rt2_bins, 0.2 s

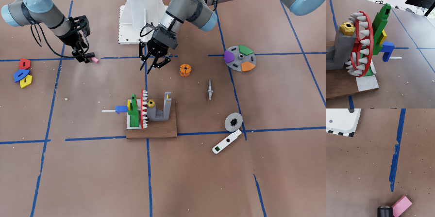R 200 -277 26, -5 26 -96, 98 18 0, 87. L 367 -10 127, 48 -52 -71, -35 -85 39, 27. Camera 863 -5 804, -43 7 -90, 7 100 4

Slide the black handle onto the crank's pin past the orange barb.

0 128 128 128 128 128 128 116 128 128 128 128 128 128 176
